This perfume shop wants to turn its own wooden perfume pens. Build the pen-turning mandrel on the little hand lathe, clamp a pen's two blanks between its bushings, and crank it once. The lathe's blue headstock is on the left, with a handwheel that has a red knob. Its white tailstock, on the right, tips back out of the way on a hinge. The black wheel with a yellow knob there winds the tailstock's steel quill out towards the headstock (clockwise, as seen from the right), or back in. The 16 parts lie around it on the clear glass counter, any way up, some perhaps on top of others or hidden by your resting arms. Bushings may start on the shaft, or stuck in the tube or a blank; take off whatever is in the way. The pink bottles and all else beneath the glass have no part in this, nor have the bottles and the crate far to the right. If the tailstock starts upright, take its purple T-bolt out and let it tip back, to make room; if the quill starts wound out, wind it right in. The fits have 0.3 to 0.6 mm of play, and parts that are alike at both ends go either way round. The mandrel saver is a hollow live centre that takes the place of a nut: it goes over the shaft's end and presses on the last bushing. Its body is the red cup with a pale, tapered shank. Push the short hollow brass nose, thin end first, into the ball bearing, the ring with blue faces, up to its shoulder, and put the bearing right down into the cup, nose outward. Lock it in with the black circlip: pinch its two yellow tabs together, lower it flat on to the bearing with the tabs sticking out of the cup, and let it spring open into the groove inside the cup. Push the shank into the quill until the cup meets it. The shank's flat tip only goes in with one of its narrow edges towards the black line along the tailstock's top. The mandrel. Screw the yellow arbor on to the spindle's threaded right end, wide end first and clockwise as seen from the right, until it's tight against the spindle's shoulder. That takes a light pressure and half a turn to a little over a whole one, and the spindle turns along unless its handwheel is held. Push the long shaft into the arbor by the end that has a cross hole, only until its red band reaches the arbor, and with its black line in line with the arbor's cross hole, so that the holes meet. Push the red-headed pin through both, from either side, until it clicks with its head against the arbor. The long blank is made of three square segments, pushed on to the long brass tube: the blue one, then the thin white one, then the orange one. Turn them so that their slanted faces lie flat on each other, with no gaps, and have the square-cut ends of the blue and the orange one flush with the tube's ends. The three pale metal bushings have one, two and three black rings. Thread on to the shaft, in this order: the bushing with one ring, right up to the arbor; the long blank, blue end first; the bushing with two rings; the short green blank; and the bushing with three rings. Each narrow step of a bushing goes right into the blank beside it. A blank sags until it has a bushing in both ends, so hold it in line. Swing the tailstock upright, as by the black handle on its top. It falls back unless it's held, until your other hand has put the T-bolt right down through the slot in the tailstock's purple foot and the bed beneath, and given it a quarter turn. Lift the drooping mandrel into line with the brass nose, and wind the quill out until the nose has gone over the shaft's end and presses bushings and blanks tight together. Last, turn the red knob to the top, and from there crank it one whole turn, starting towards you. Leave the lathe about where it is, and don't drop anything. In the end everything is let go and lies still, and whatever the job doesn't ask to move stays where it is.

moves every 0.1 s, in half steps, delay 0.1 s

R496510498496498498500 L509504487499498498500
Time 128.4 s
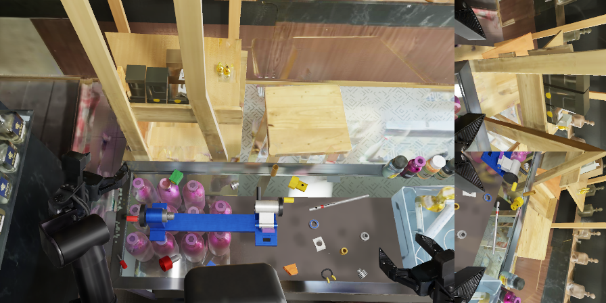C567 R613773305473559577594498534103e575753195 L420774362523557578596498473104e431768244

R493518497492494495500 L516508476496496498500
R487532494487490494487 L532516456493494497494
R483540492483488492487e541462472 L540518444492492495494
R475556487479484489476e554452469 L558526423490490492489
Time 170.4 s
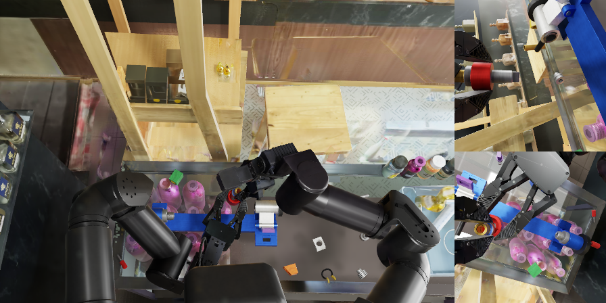C567 R510778338468595498464489593019e599725292 L510788339533533588410484540043e435711312

R501486494
R500492500 L494506499
R497494499 L493508500
R497494499 L493508500
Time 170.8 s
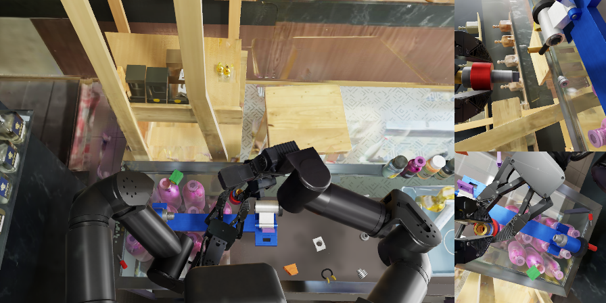C567 R511777337468595496464492593019e599724292 L511787339534532588410485540043e436711312

R497496499 L492510498
L490510499
L488512500
L488512500
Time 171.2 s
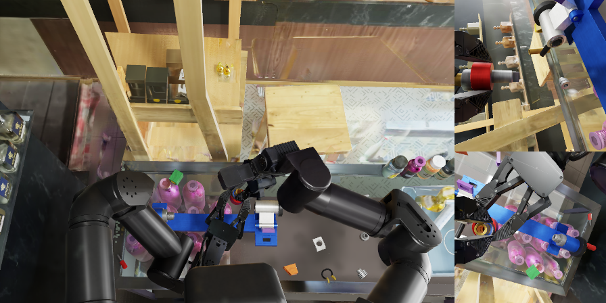C567 R510776336468595496463491593019e599724292 L512786338535532588410486541043e436711312

L488512500
L488512500
L488512500
L490510499
L491508501
L494506502
L494506502
L494504502
L496504500
L496504500
L496504500
L494504502
L494504502
L496504500
L496504500
L496504500
L496504500
L497502502
L497502502
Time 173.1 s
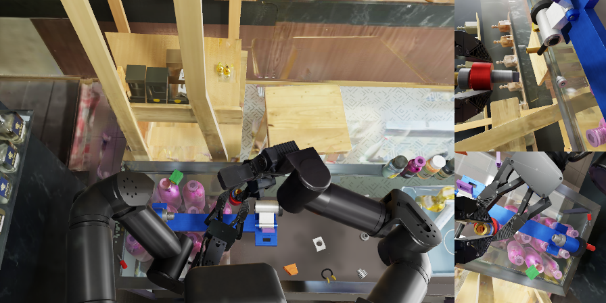C567 R510776336468594496463491593019e599724292 L511787338534532588410485540043e436711312

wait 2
R502502499
R504504500502500496490
R503504498
R500502496
hold
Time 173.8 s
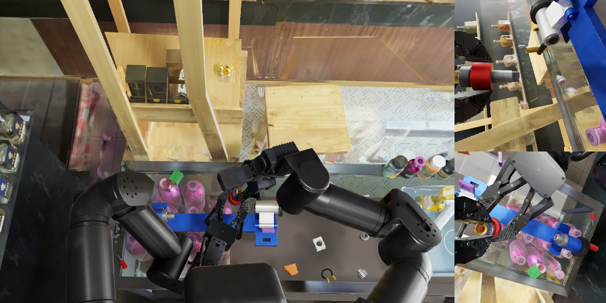C567 R511777337469595497463491593019e599724292 L511788338534533588410485540043e436711312

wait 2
R499500498498500501490
R499500498498500504490
R500502500
R501506502
R500506500
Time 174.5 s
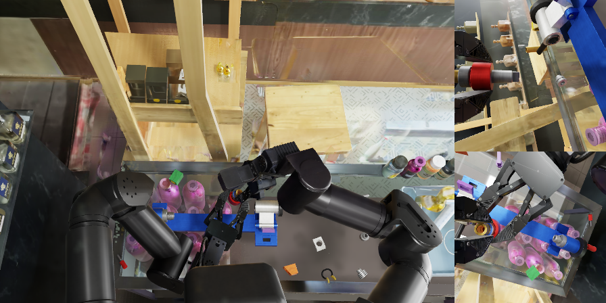C567 R510777336468595496463491593019e599724292 L510788338534533588410485540043e436711312

R498506501
R498508501
R497510499
R499508498
